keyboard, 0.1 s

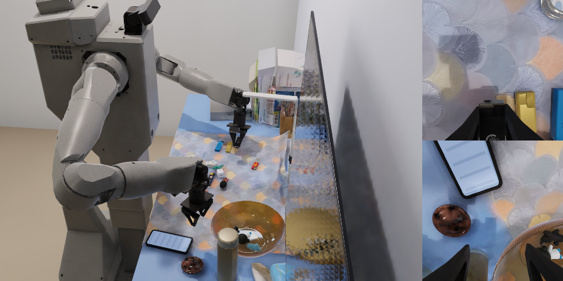R -47 1166 1219, 1 100 0, 59 0 81, 55. L 119 1252 1802, -9 94 -33, -96 0 28, 23. Camera 1304, 0 56 83, 100 0 0

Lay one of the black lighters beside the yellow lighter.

L> d2 f8 w5 x23
